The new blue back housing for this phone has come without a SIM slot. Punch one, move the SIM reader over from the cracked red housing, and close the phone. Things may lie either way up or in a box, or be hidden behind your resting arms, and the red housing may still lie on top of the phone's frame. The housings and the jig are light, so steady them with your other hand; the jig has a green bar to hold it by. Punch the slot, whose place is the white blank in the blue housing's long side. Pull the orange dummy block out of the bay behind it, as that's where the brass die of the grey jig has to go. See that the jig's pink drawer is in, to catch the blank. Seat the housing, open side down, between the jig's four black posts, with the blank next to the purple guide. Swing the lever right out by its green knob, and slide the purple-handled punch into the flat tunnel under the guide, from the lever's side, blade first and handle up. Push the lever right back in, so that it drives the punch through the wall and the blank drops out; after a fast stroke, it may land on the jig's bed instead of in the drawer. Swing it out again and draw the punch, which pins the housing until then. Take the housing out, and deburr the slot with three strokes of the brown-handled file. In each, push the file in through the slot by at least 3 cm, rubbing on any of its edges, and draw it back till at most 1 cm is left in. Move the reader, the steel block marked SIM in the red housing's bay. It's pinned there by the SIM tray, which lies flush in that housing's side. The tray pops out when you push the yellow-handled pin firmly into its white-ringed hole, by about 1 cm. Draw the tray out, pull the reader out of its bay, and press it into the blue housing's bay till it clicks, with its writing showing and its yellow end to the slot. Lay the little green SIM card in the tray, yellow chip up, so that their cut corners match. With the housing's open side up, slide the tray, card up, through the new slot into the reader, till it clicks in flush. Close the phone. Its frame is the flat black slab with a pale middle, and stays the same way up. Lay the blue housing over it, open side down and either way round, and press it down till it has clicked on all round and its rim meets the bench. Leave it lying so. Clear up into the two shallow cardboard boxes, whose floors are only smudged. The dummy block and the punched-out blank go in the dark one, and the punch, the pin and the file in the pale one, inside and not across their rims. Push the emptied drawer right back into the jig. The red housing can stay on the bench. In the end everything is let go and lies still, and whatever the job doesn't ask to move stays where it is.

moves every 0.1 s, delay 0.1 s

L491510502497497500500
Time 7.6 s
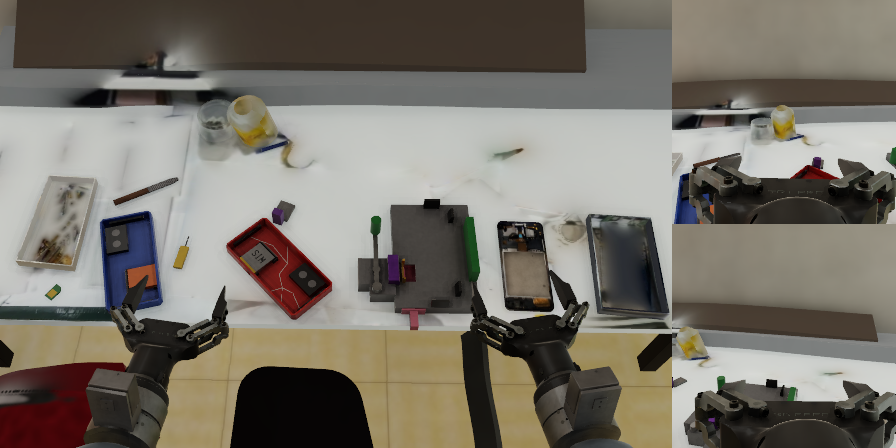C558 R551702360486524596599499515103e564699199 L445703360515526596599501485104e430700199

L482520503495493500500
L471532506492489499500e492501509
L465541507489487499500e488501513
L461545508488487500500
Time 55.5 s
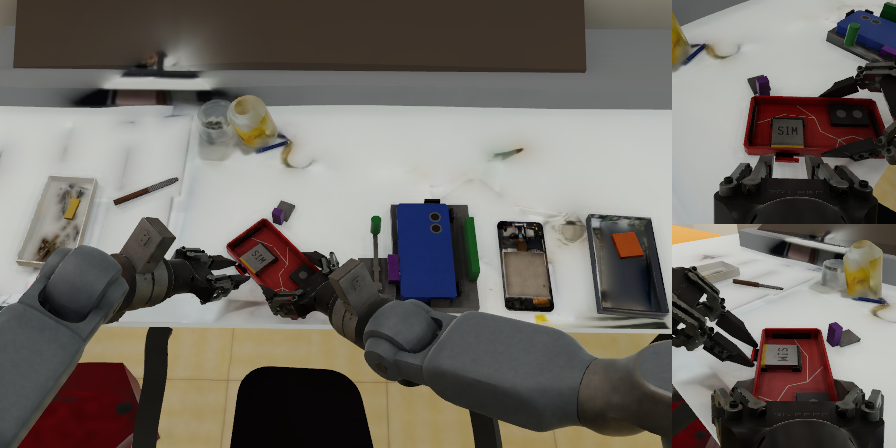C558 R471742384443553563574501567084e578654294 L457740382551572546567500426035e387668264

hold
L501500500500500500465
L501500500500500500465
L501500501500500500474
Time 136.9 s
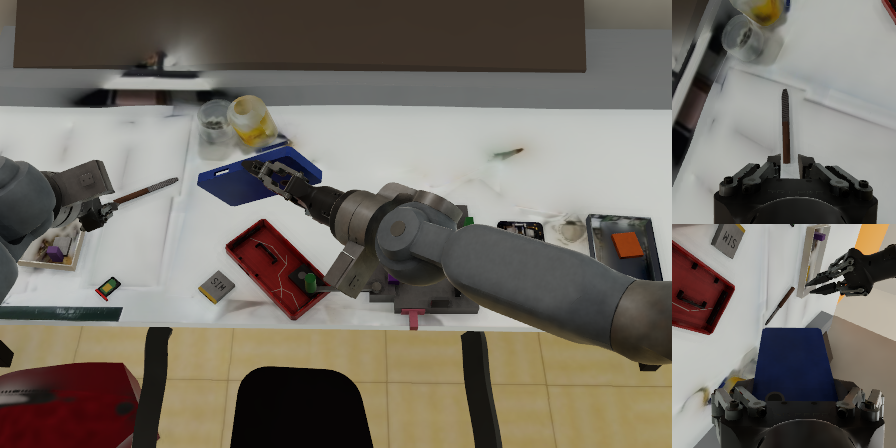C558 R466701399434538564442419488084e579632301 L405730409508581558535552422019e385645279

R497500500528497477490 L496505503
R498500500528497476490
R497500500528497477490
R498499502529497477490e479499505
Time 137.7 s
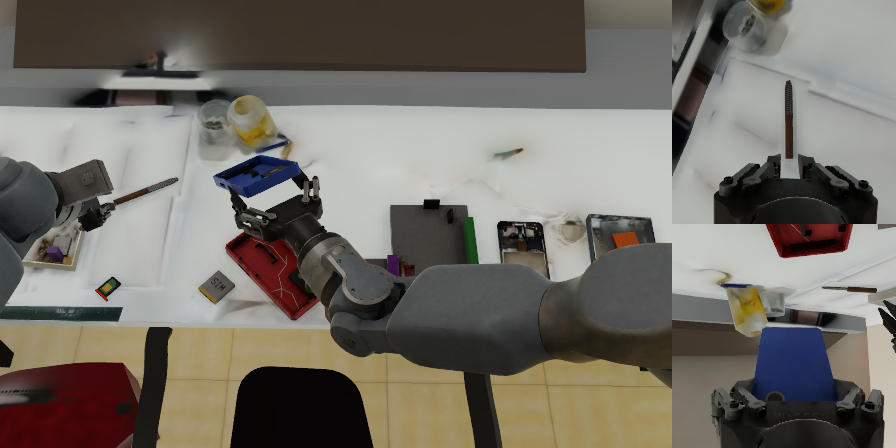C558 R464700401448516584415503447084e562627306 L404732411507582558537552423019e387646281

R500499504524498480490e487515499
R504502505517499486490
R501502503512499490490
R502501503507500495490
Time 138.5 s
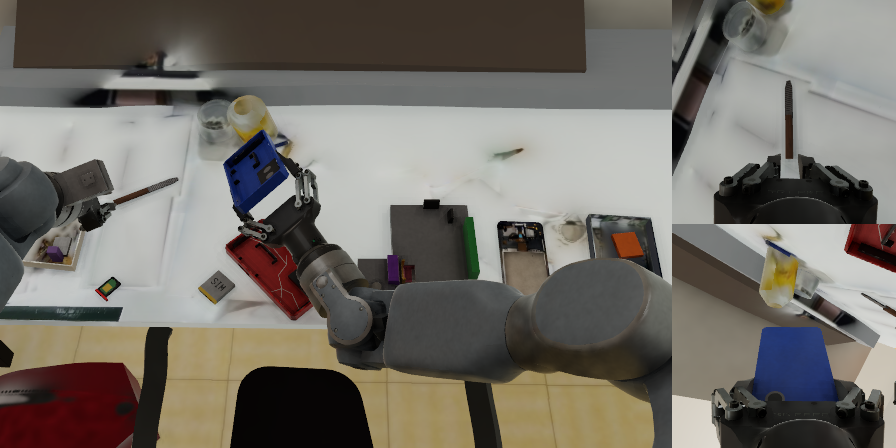C558 R463699402448502585423543452084e556631306 L404732411507582558537552423019e387646281

hold
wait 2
L502510507500498498500
L503521514500495497500
L502522513499495497500
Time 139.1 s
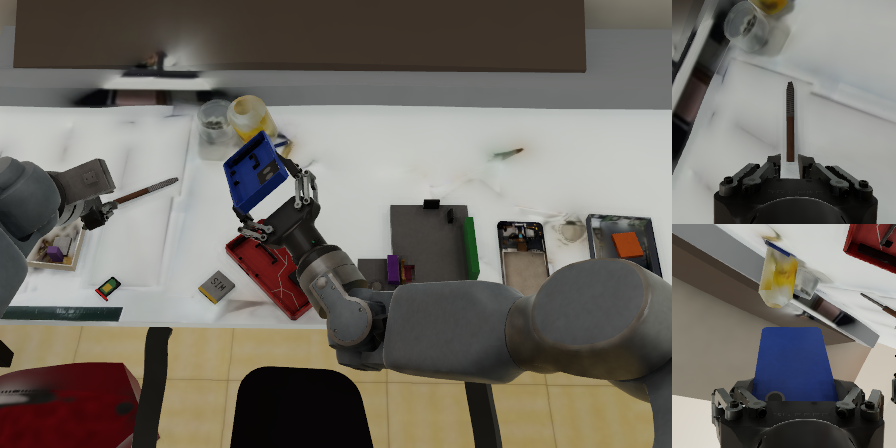C558 R463699402448502585424543452084e556631306 L405734413507581558539551423019e389647282

L497517510499497498500
L493510507
L496507504
L497503502
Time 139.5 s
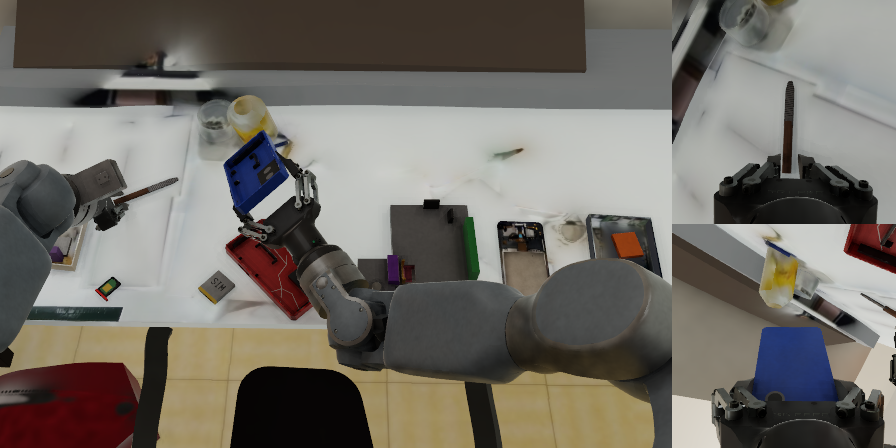C558 R463699402448502585424543452084e556631306 L405741416507582557542550424019e397650287

hold
L499500500500499500481
L500500500500499500481
L501500500500500500489
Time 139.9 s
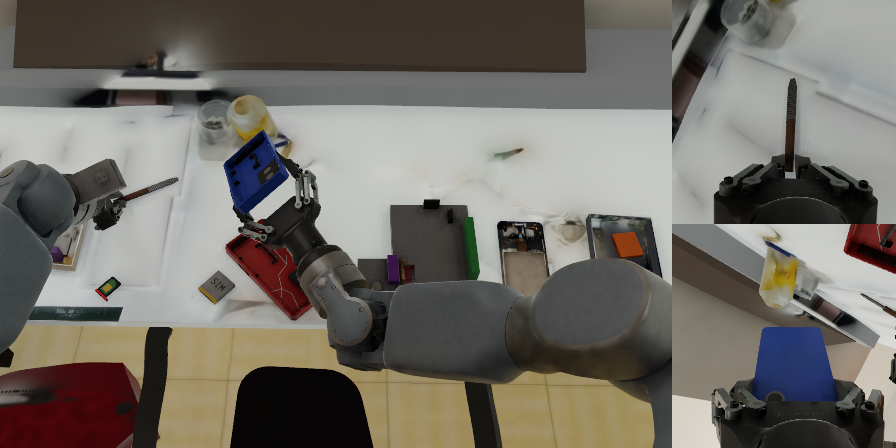C558 R463699402448502585423543452084e556631306 L405741417506581558543550425011e398650288

L501500500500500500491
L501500500500500500491
L501500500500500500491
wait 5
L499487499
L499474499
L489462490508500494491
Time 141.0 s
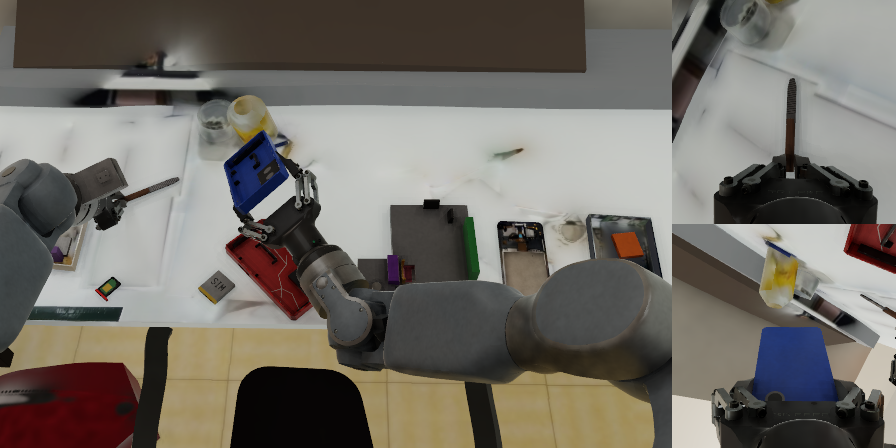C558 R463699402448502585423543452084e556631306 L405739416506582557543550424010e395650285

L483460480514501489491
L497474460508499480491
L530481453502500471491
L555488459493504470491
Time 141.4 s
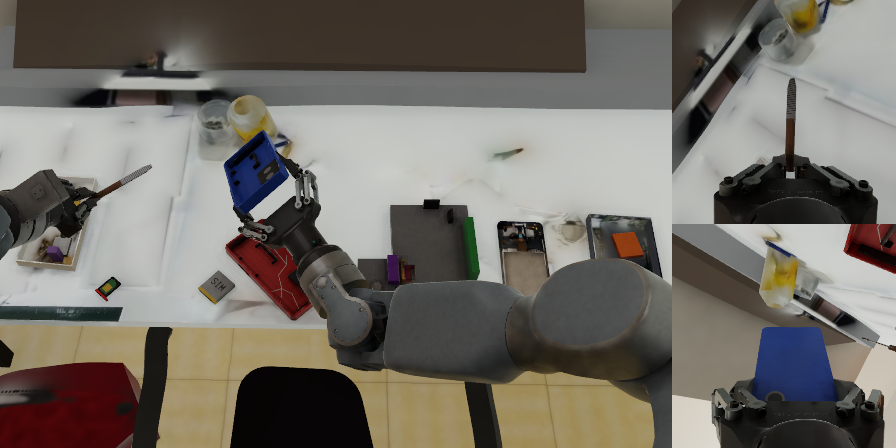C558 R463699402448502585423543452084e556631306 L402726406522571567556547431010e379648270

L558495465485506472491
L561492481484509475491
L551494489484510480491e525510529
L534494496489508486491e524508527
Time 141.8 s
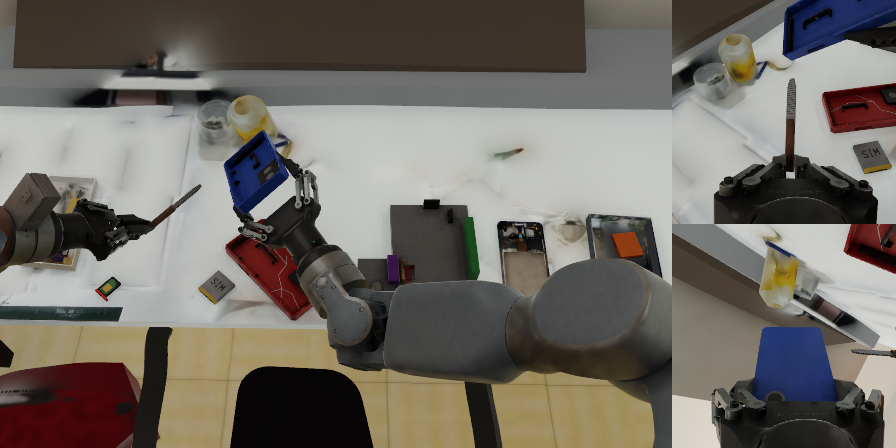C558 R463699402448502585423543452084e556631306 L427724392555569547558508419010e379650268

L521495499492505490491
L506498500496502496491
L500498503
L497499501
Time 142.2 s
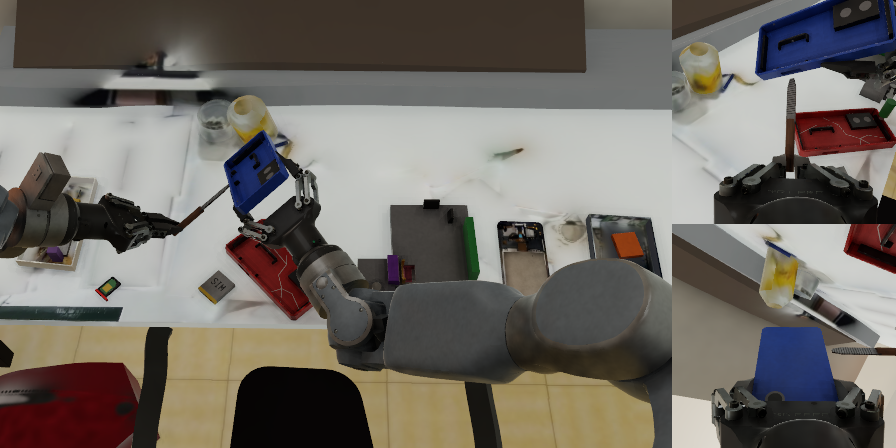C558 R463699402448502585423543452084e556631306 L436723391566566536552494415010e386652276

L497499501
L498498501
L498498501
L498498501
L498498501
L498499501
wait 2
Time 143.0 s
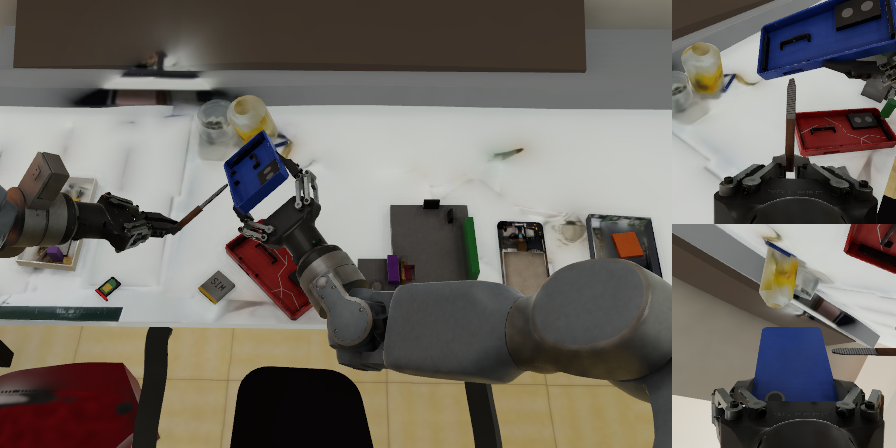C558 R463699402448502585423543452084e556631306 L435722391566566536553494415010e386652276

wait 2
L501497501
L503495502500501499491
L505495503
L506497503
L507497503
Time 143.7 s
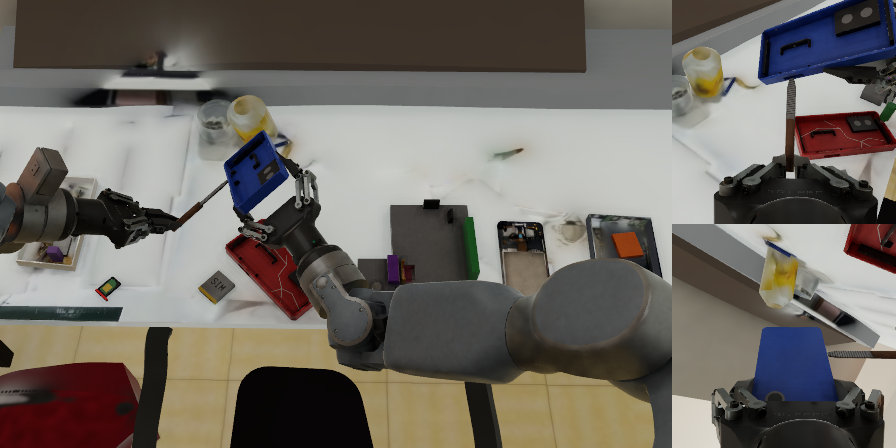C558 R463699402448502585423543452084e556631306 L436721392567566536552494415010e386652277

L507497503
L505498503
L503499501
hold
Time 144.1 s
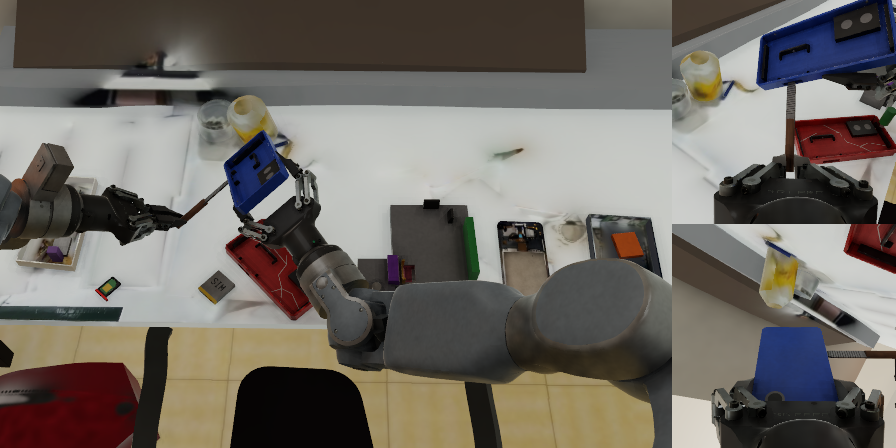C558 R463699402448502585423543452084e556631306 L437720393567566535552493415010e387651278

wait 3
L499501503
L497502505
L497502506
L496502506
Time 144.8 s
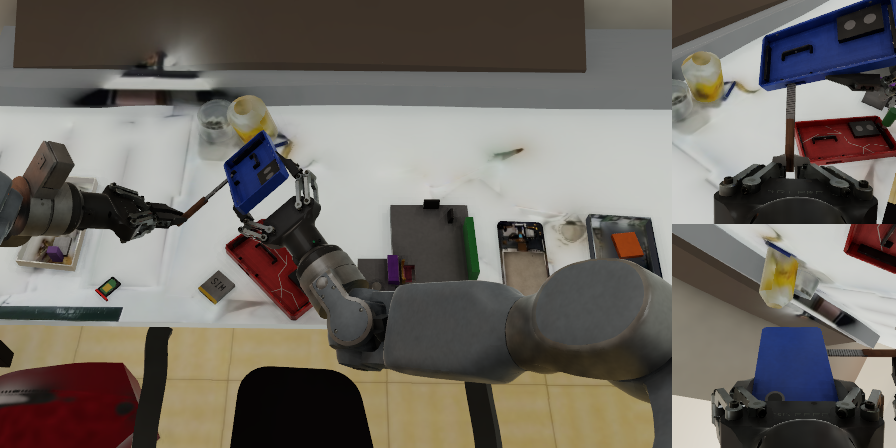C558 R463699402448502585423543452084e556631306 L437720394567566535552494415010e388651279

L504497509
L511492511
L516489513
R497501498 L515489513
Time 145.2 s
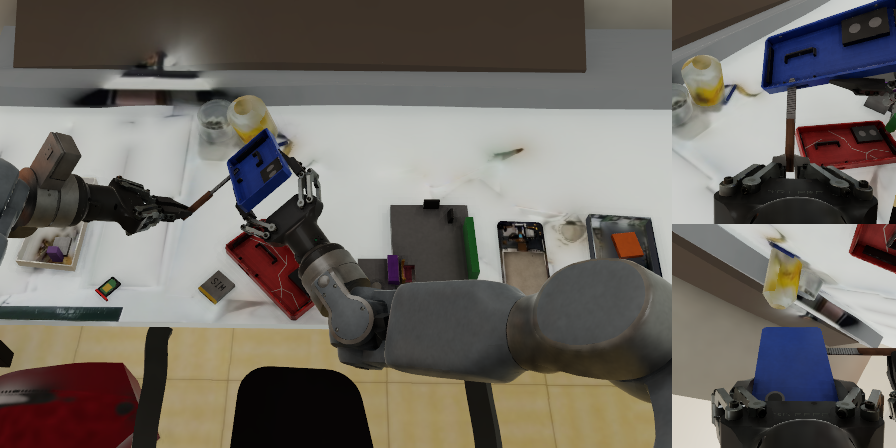C558 R464699402448502586423543453084e556631306 L440719397567566535551493415010e391651282

R498501498 L508494508
L501498504
L498500501
L498500501
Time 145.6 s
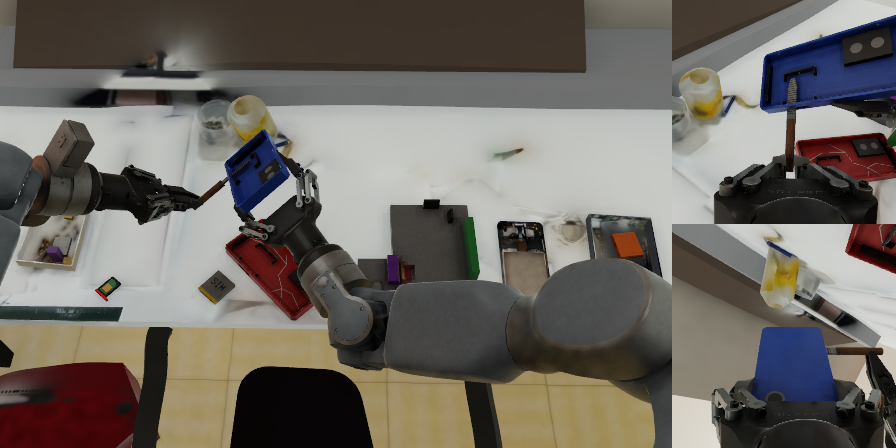C558 R464699402448502585423543452084e556632306 L444717399567566535551493414010e393650284

L498500501
L498500501
L498500501
L498500501
L498500501
L498500501
L498500501
L498500501
L498500501
L491504497
L484508492
L479511489
R504499504 L478512490
R505498505 L487508494
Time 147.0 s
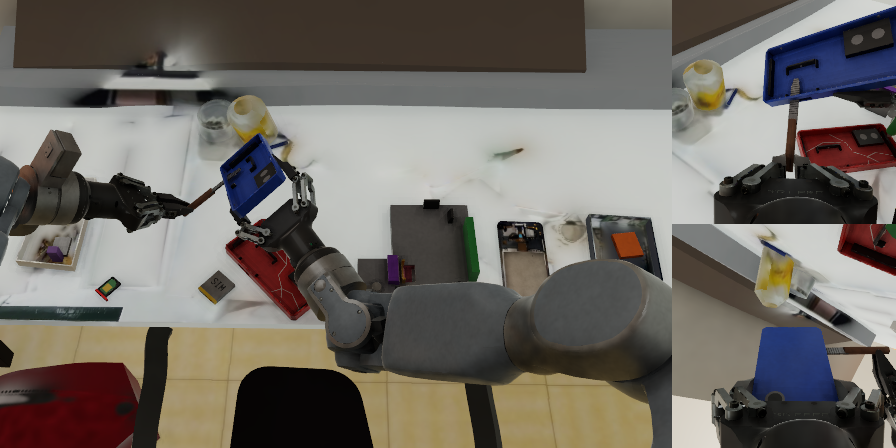C558 R462700401447502585424543451084e556632306 L439719397567565536552494415010e391651282

R505498504 L495504496
R505498504 L507497502
R505498504 L514493507
R505498504 L519490511
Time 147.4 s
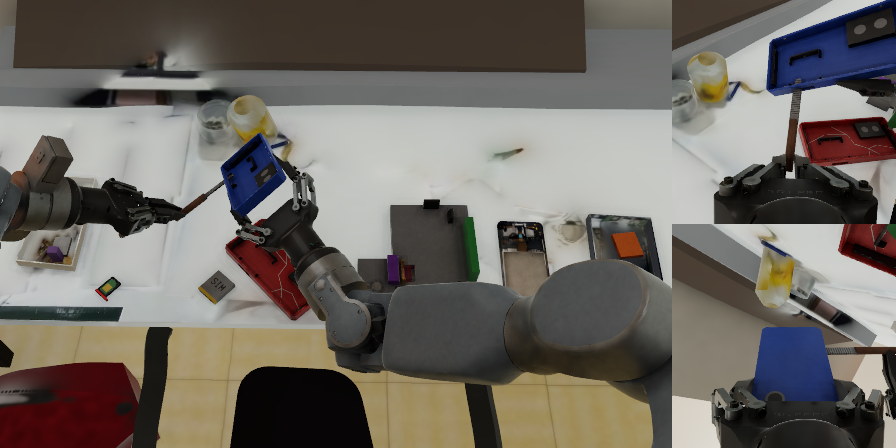C558 R463700401447502585424543451084e556632306 L437720396566566536552493415010e391651281

R501499502 L521489511
R501499502 L513493506
L507496502
L496502496
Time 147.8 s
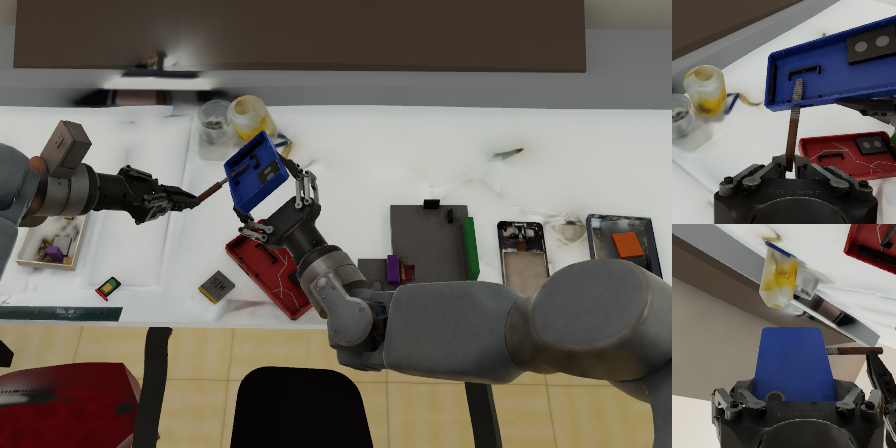C558 R463699402448502585423543452084e556632306 L442717399566566536552493415010e393650284

L489507492
L484510488
R502499502 L483510488
R502499501 L491506492
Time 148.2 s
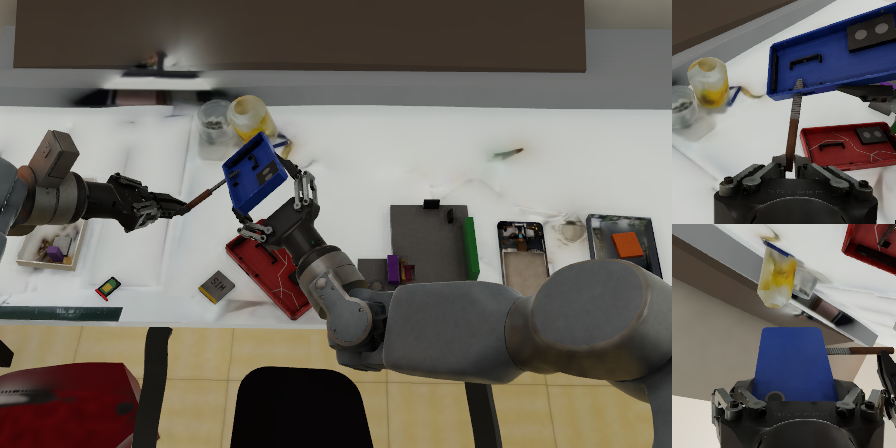C558 R463700402447502585424543451084e556632306 L437720397566566536552494415011e391651282

R502499501 L499502496
L511496502
L519491506
L523488510
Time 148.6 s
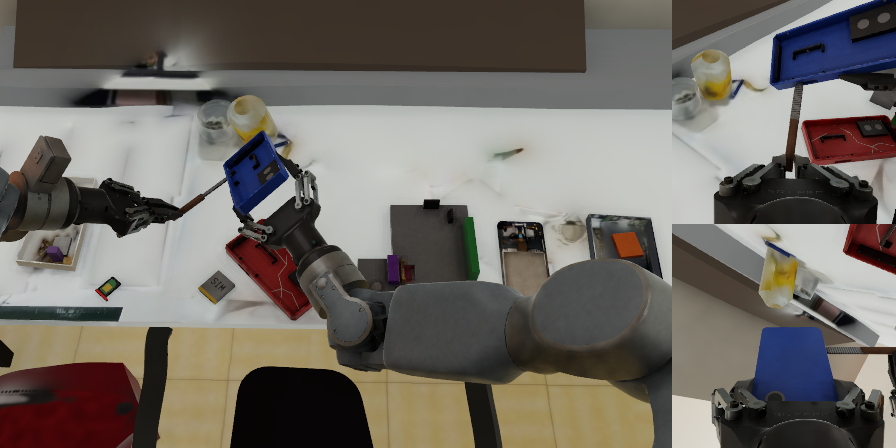C558 R464699402448502585423543452084e556632306 L436720397566566536553493415011e391651282

L522489511
L513493506
L505498501
L494504495
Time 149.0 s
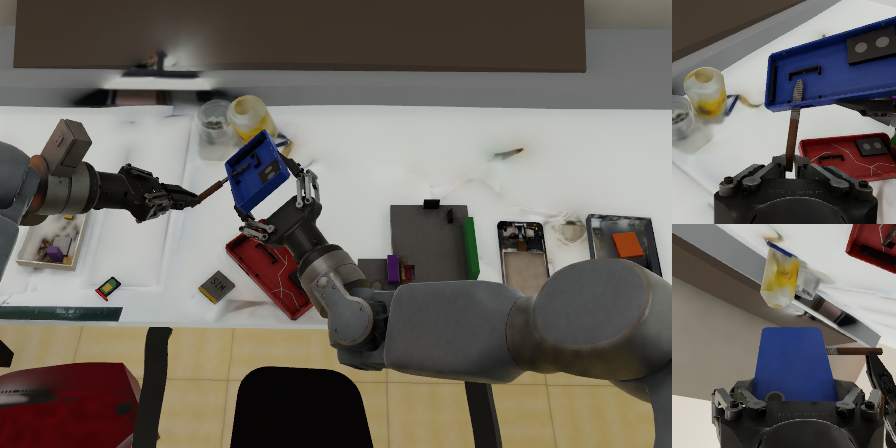C558 R464699402448502585423543452084e556631306 L443717400567566536552493415011e393650284

L487508491
L483511488
L484511488
L491507493
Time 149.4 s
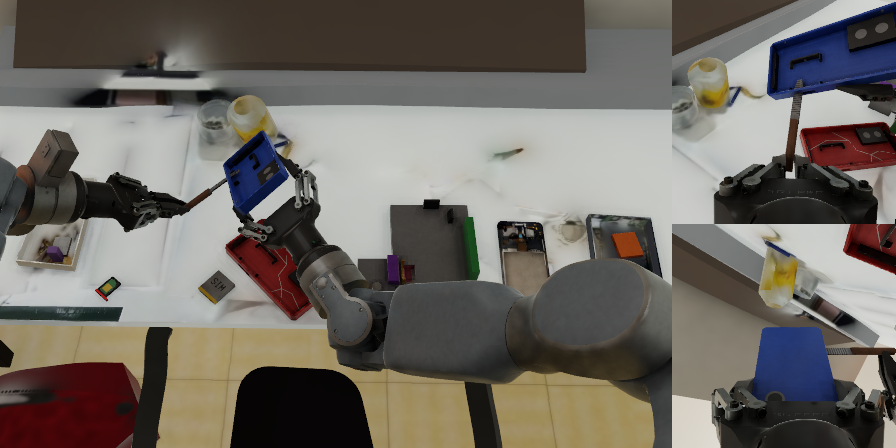C558 R463699402448502585424543452084e556631306 L437720397566565536552494415011e391651282

L498503496
L505499494
L507498490
L506500488
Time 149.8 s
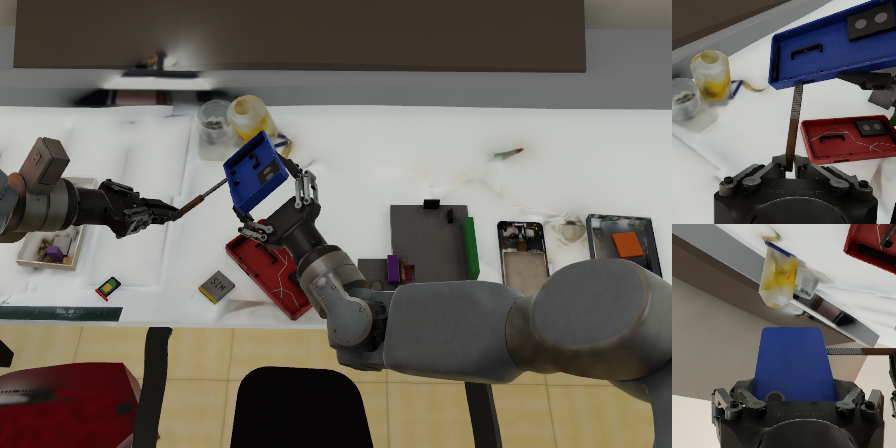C558 R463699402448502585424543452084e556631306 L435721395566566536553494415011e389651280

L505502487
L498505488
L492508488
L495505492e499506494
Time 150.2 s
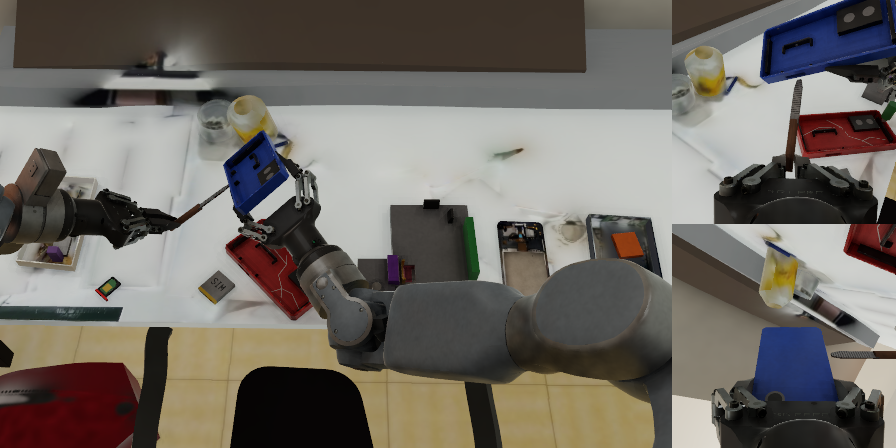C558 R463699402448502585424543452084e556631306 L434722392566566536552494415011e386652276

L500502495e501505497
L505499498
L506501498
L506501498
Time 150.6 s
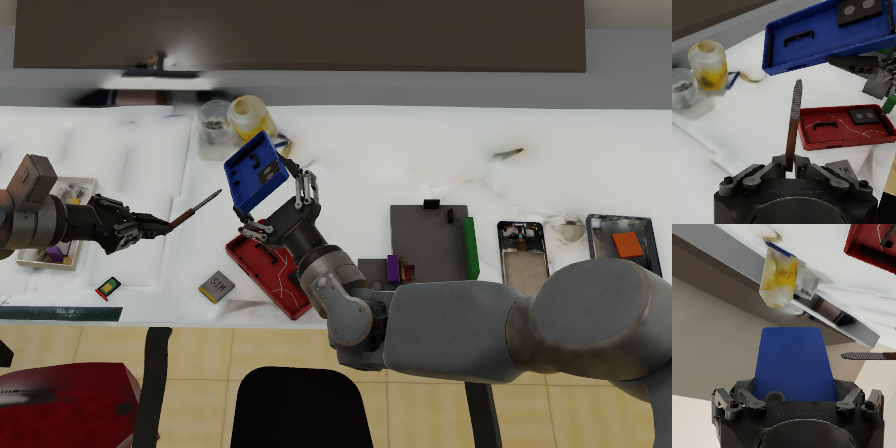C558 R463699402448502585424543452084e556631306 L432722391566566536553494415011e385653275

L505501498
L505501498
L505500498
L505500498
L505501498
L505501498
L505500498
L505500498
L505501498
L505501498
L491505496500498503490
L477509494500494506490
Re511512497 L456511498499484515490
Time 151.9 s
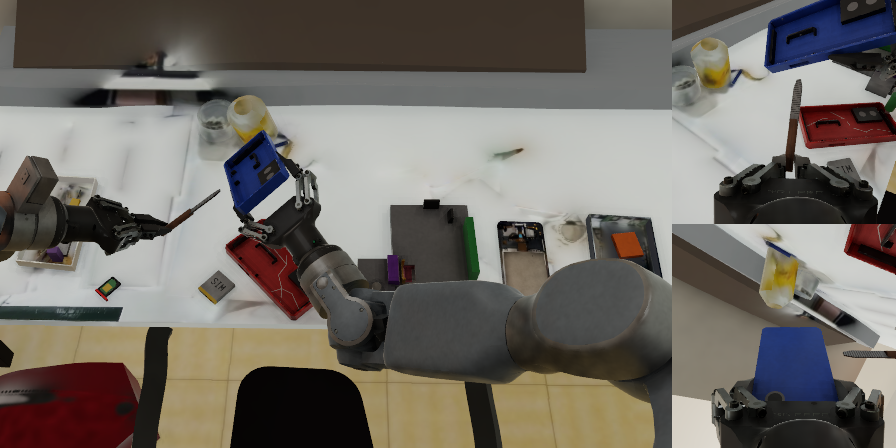C558 R463699402448502585424543452084e557632306 L429724391563567539556496417011e384653273

Re515516495 L448510505498476521490
R509507488502496498490 L451505507499475523490
R514511474505490494490 L453506507499475523490
R524519463507486490490e540504492 L450507507499474523490
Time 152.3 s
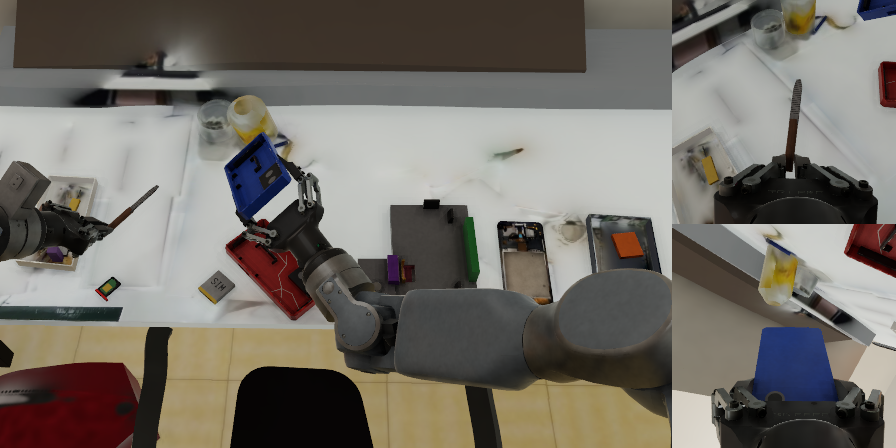C558 R465700399444501583427546450084e563635304 L404728394522582554580516443010e377650266

R526518458508484490490e546506488 L449507509499474522490
R524517467505488493490 L435508508497472526490e513427552
R514512475503491495490 L420507507497468529490e530444557
R504505487502495497490 L434510506498475525490e534472548
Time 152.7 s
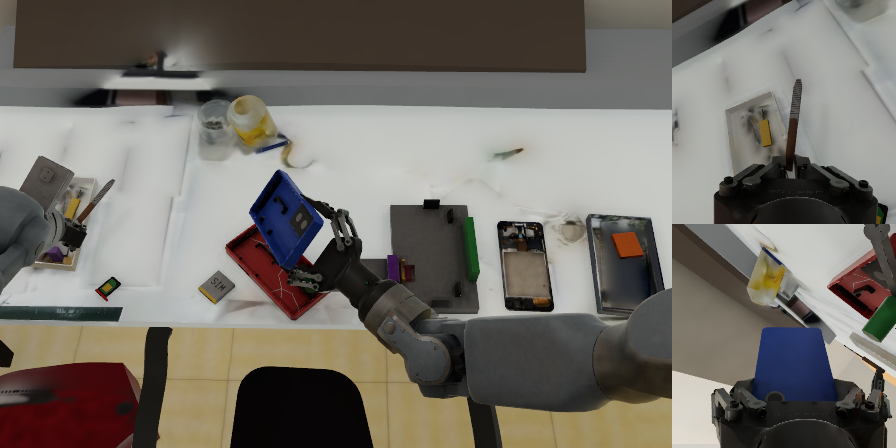C558 R474707385429502571444560443084e576636301 L388732398484583553588536470010e379637275

R501501496e513510493 L453512505499485518490e531495533
R498498499e513513492 L480515502499494507490
L495516500
R498499499 L501513500
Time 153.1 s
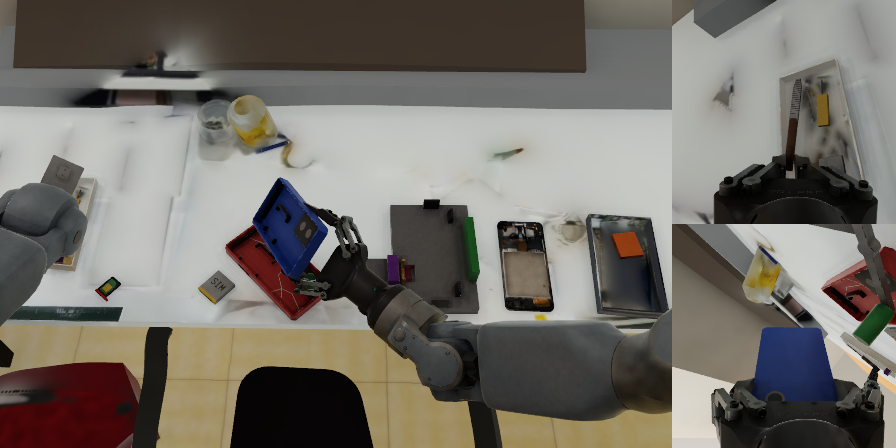C558 R476708383428502569446561442084e581638299 L372737400458578547584553487010e389632287

R497499499 L503513499e507497507
R498500499e505506496 L504508500e506495506
Re505506496 L503502501
L503500501500501500514
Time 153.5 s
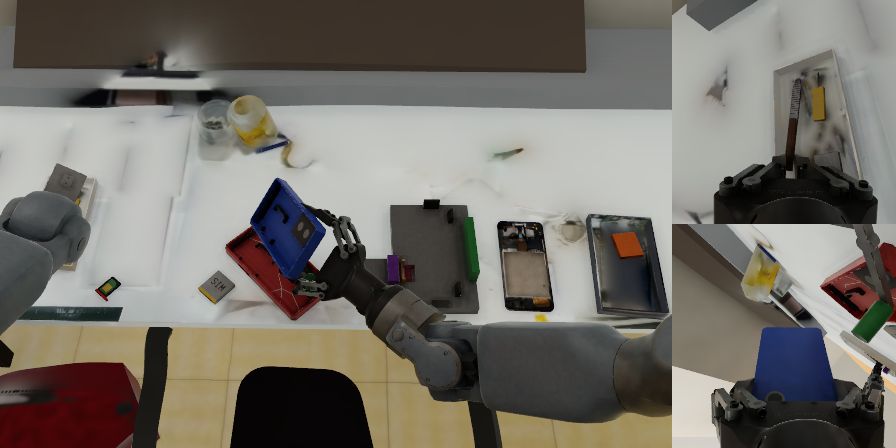C558 R475708382427502569447561442084e581639298 L372740399458578546584553487010e391633289

L504501501500501500509
L504501501500501499507
L503501501
L503501500
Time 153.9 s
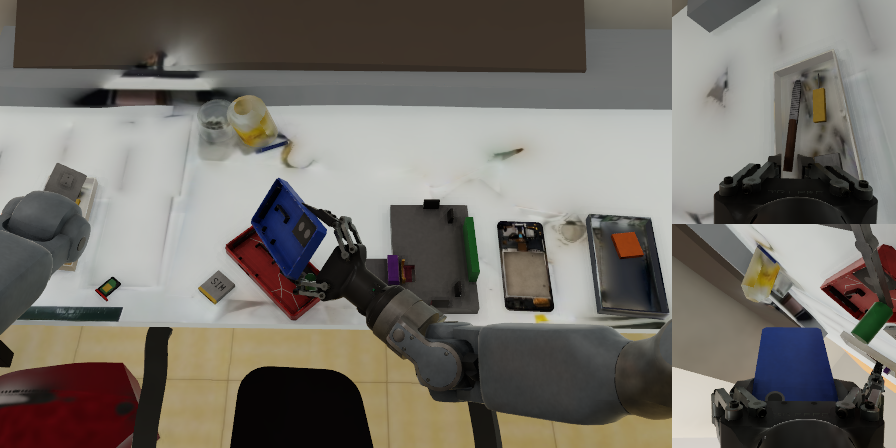C558 R475708382427502569447561442084e582640298 L372740400458578547584553487018e391633289

L502500500
L502501500
L503501500
L503501500
L503501500
L503501500
L503501500
L502501500
L502501500
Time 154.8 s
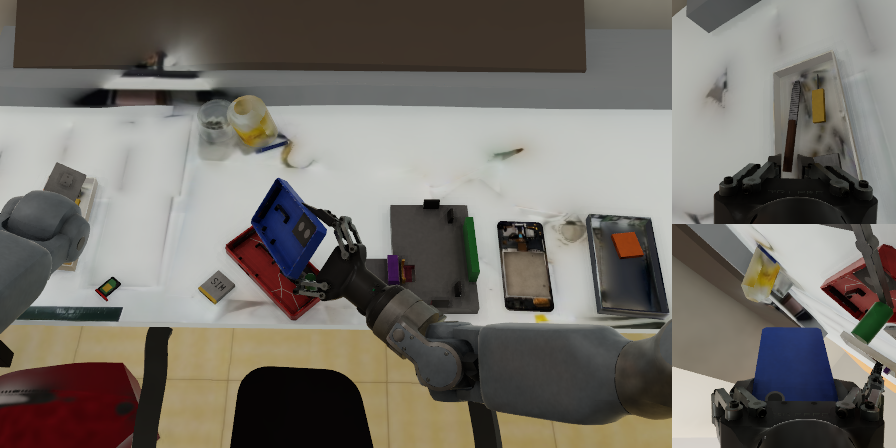C558 R475708382427502569447561442084e582640298 L373740400458578547584553487018e391632289

hold
hold
L502487499
L503473499
L521469494499505496500
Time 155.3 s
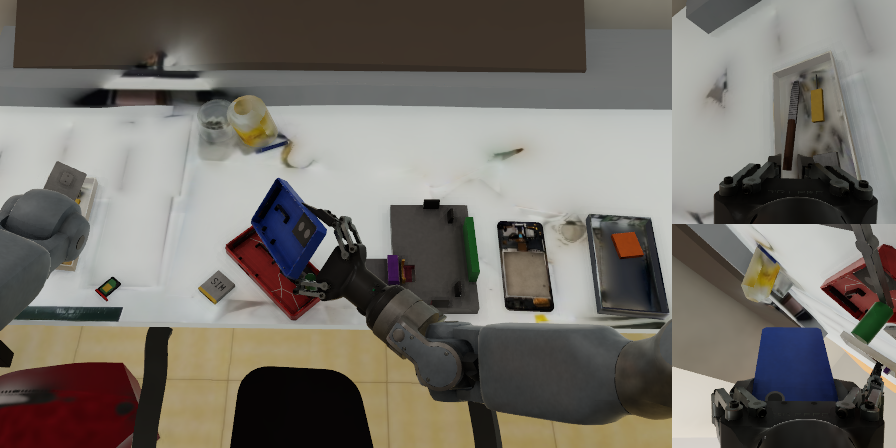C558 R475708382427502569447561442084e582640298 L373737399458578546584553486018e389630288

L542475487498511492500
L557483480497515489531e481466484
L562487478497516487531e485468486
L563491477497516487522
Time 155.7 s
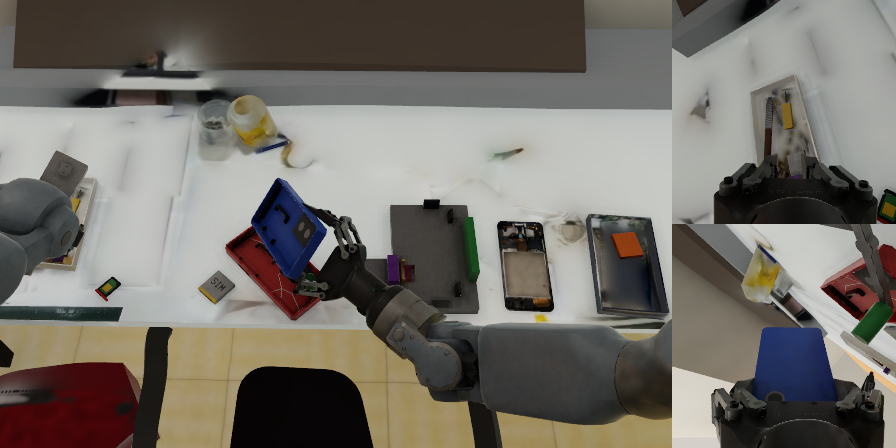C558 R475708382427502569447561442084e582640298 L389728393475583549586542472034e382620282

L562494477497516488506
L563500475496517488500
L562501476496516487500
L560506476497515487500e500491500
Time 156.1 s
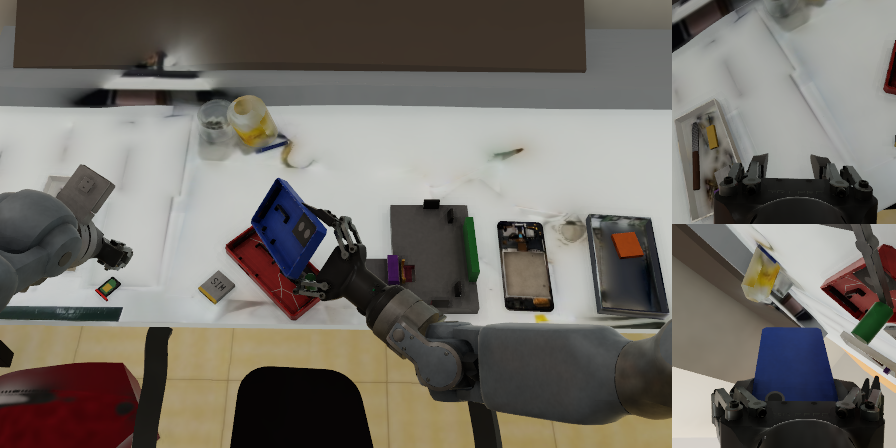C558 R475708382427502569447561442084e582640298 L414726384502588547583525451048e378614278

L559509477497516488500e503494504
L552512478497515490500
L547512482497512491500
L534512485497508493500
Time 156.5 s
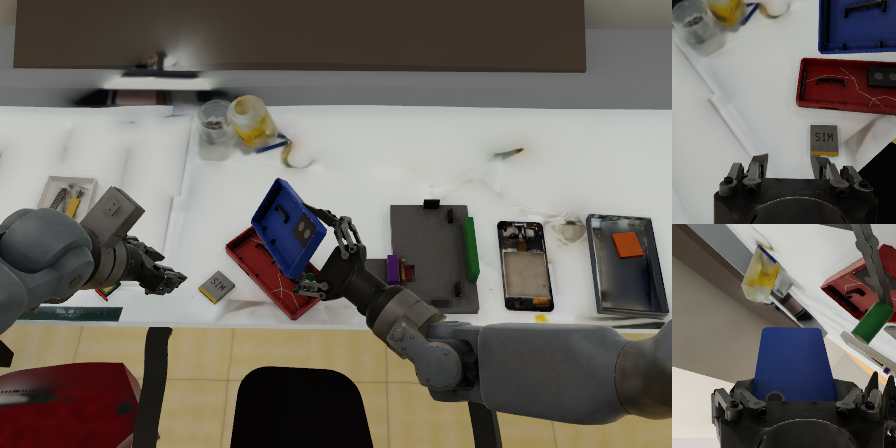C558 R475708382427502569447561442084e582640298 L436729375526587541574509433048e378613278

L525509490498506495500
L510504496500503498500
L504502499
hold
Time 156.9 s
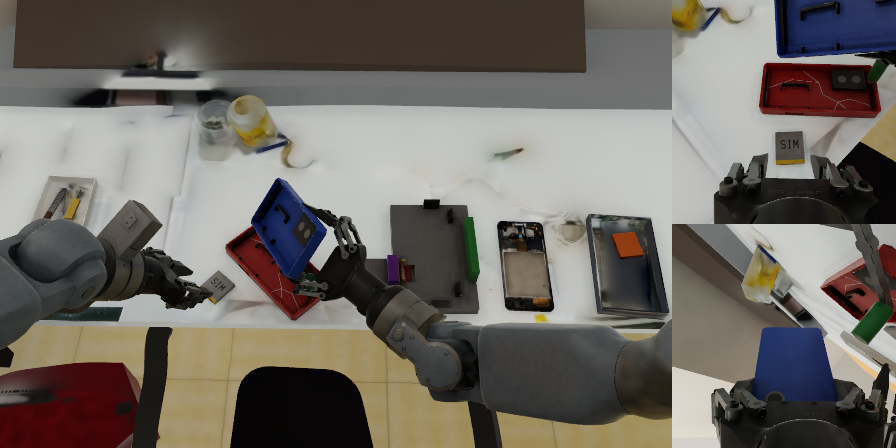C558 R475708382427502569447561442084e582640298 L444732371534587537569504428048e380615280

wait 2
L504511503499498499500
L508520508498495498500
L508522508498496498500
L505517508499497499500
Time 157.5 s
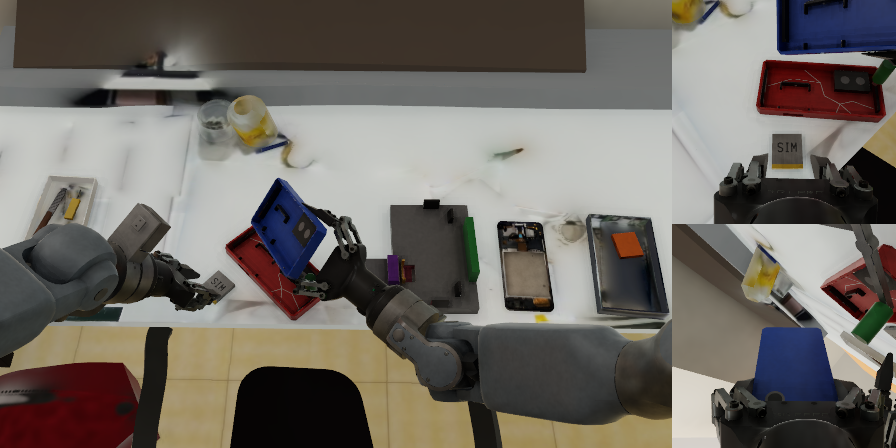C558 R475708382427502569447561442084e582640298 L447737373534587537572501430048e382617283

L503513507
L504510506
L501505504
L500502501
